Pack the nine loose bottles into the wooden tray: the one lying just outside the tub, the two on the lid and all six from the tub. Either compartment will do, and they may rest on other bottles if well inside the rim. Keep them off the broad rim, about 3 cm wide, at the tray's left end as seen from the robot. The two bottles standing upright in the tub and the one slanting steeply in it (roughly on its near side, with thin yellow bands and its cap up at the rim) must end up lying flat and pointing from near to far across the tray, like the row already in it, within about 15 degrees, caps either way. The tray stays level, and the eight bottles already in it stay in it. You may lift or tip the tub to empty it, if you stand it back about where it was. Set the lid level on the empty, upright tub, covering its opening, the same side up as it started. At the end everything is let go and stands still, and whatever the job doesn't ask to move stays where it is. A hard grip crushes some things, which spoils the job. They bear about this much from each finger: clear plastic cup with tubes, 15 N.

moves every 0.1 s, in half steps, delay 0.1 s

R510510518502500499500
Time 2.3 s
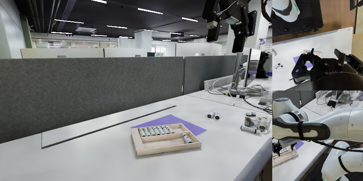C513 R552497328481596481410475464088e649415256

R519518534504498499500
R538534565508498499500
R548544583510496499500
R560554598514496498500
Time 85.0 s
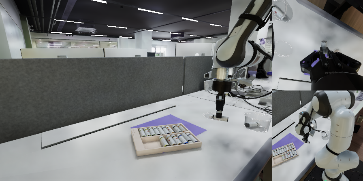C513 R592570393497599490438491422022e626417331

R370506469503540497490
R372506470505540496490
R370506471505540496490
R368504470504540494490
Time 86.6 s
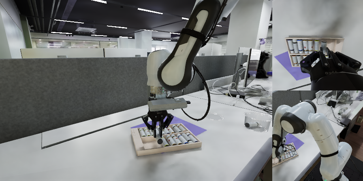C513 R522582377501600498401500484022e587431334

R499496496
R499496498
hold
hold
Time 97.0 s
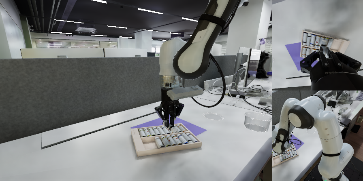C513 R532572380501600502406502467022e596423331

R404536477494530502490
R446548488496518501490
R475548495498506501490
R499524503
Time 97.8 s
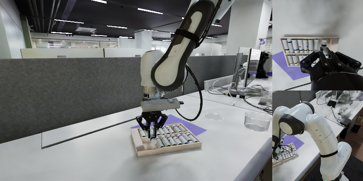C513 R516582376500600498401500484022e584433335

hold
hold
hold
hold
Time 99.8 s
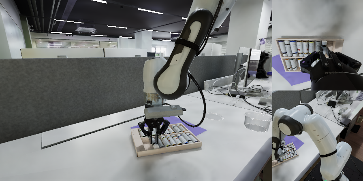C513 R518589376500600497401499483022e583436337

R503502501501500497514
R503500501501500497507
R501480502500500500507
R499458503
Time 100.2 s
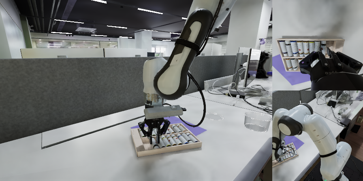C513 R518588376501600498401500483029e584435336

R530446520501494497500
R562452534501490496500
R591478559503486495500
R605498569503482497500
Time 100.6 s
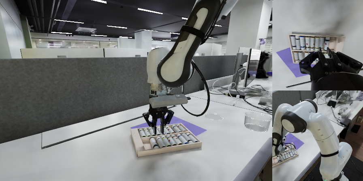C513 R529579383503600499403503477029e590429335

R607508570504482494500
R603504569505482496500
R603500569504480494500
R605502569503480495500
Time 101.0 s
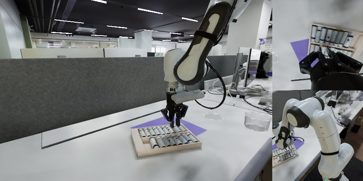C513 R552580398507600502407507464029e598428339

R605504571503482495500
R602504572505482496500
R602504572505482496500e527508518
R603506571504482494500
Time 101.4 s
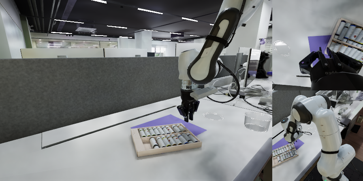C513 R574580413510599506413512452029e606429343

R602504572503482495500
R600504573503482495500
R605504575504480494500
R602506574504480494500
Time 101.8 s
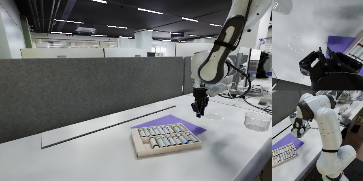C513 R597581427513599510421517441029e614432348

R591508567503484497500
R586510562503486497500
R556516543503488497500
R532524527501492497500
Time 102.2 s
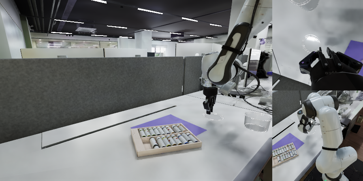C513 R615583439515598514428520434029e620436352

R506516511
R502504508
hold
hold
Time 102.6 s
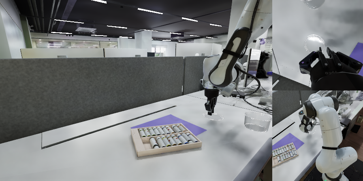C513 R616585441515598514429521433029e621438354

hold
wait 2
R500516500500500500488
R502534499500500500488
R503544501502500499492
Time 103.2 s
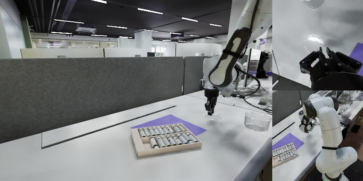C513 R615587440515598513429520432017e621439355

R502538506
R499524504
R499516504
R501510504
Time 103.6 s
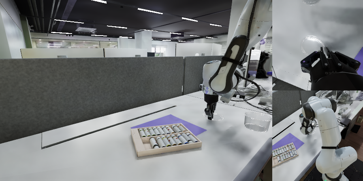C513 R615593440515598514429521432017e620443358

R501506504
hold
hold
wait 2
R501504502500500500482
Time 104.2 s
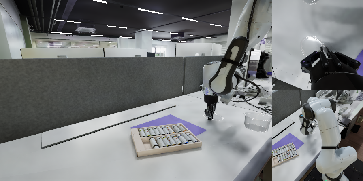C513 R616594440515598514429521432017e620444358

R501506502500500500482
R500504500500500500485
R499504498500500500491
R499504498500500500491
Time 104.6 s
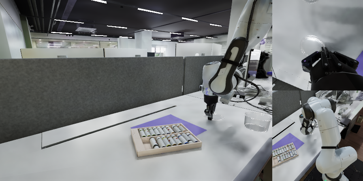C513 R616594441516598514429521432009e620444358

R499504498501500502491
R499484498503500497491
R501464497508500491491
R499436496512500486491
R498424494516500484492
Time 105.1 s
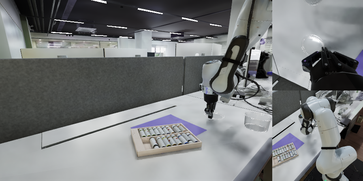C513 R615588441520596519431528433008e616440355

R504408492510502491492
R508396491503502497492
R541418459
R567454423
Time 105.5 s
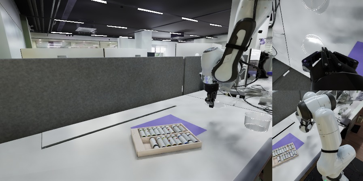C513 R618568439526594524432535436007e614428345

R580498398
R581500406
R581502406
R579504407
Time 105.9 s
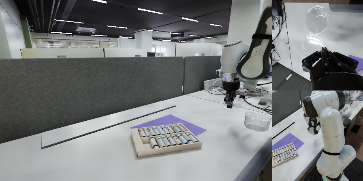C513 R635569419525594523432534435007e619420336

R573504415
R565502424
R545502445
R532500462e480500498
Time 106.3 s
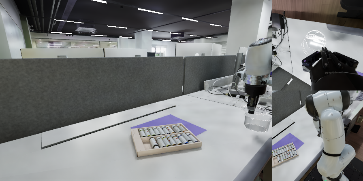C513 R648570405525594523432534435007e621418333

R512500486e482502502
R501500496
hold
R504498501
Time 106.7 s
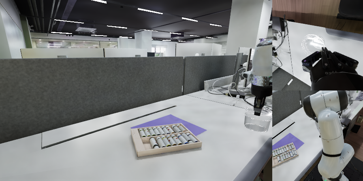C513 R651570402525594523432534435007e619418333

hold
hold
hold
hold
hold
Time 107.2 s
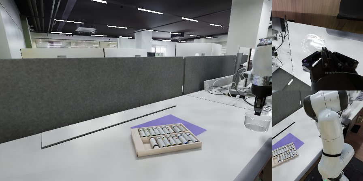C513 R651570402525594523432534435007e619418334

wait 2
R500512500
R500524500
R499528503
R499520504
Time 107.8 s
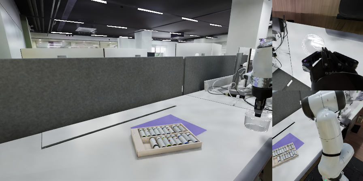C513 R651574401525594523432533435007e616421336

R501512504
R503512501
R501510502
R499504503e482510508
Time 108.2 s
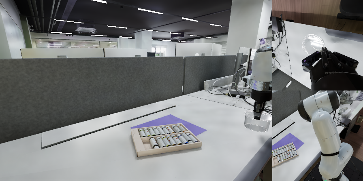C513 R651576401525594523432534435007e612424340

hold
hold
hold
hold
